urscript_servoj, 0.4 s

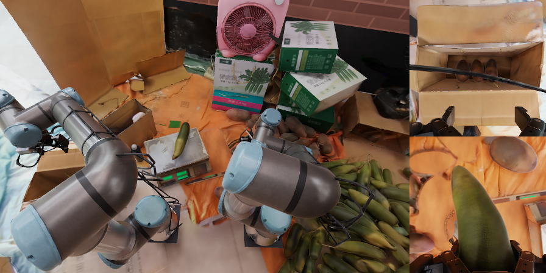R joints 70 -97 143 -142 -82 -28, 386 -184 246, 15 9 -98, -16 98 7, 72. L joints 138 -93 106 -103 -90 38, 209 652 421, -1 0 -100, -18 98 0, 88. Camera -195 43 1211, 54 0 -84, 4 -100 2
servoj([1.2186, -1.6975, 2.4956, -2.4827, -1.4300, -0.4954]) # right
rq_move(47) # right
servoj([2.4042, -1.6222, 1.8586, -1.8030, -1.5716, 0.6582]) # left
rq_move(0) # left

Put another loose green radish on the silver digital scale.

servoj([1.7772, -1.4762, 2.3594, -2.6682, -1.5571, 0.2798]) # right
rq_move(156) # right
